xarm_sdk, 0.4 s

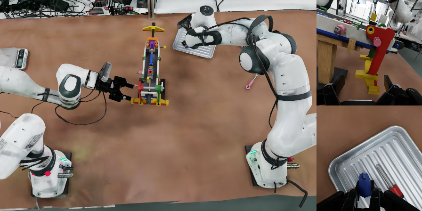R 712 -207 20, 20 16 -97, 63 -78 0, 24. L 306 122 166, -21 -93 -31, -94 10 33, 83. Camera -271 20 1221, 43 -2 -90, -4 -100 0
right.set_servo_cartesian([712.3, -207.3, 20.0, 179.7, -14.8, 38.8])
right.set_gripper_position(228)
left.set_servo_cartesian([306.3, 122.0, 165.6, 133.5, -63.1, -52.7])
left.set_gripper_position(806)

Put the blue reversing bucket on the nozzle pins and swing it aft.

right.set_servo_cartesian([712.8, -206.4, 26.8, 179.9, -14.9, 38.8])
right.set_gripper_position(3)
left.set_servo_cartesian([330.9, 120.1, 199.2, 130.3, -58.7, -46.7])
left.set_gripper_position(414)
